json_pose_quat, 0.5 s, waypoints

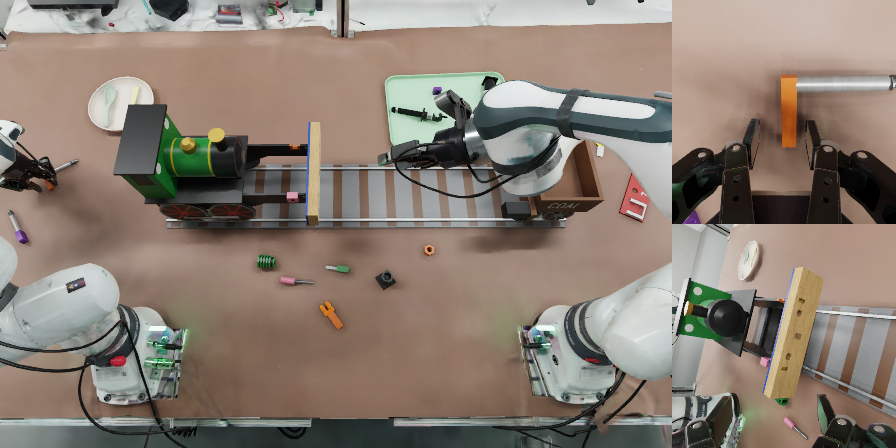R 326 -88 293, 10 79 -60, 27 -61 -75, 71. L 418 863 16, 3 1 -100, 50 -87 1, 40. Camera -92 21 1039, 35 1 -94, 0 -100 -1
{"right": {"position": [0.326, -0.088, 0.293], "rotation": [0.432, -0.890, -0.100, -0.107], "gripper": 0.071}, "left": {"position": [0.418, 0.863, 0.016], "rotation": [0.001, 0.966, 0.259, 0.015], "gripper": 0.040}}

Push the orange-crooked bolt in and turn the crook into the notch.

{"right": {"rotation": [0.431, -0.890, -0.100, -0.107], "gripper": 0.070}, "left": {"position": [0.419, 0.863, 0.015], "rotation": [-0.001, 0.966, 0.259, 0.017], "gripper": 0.036}}
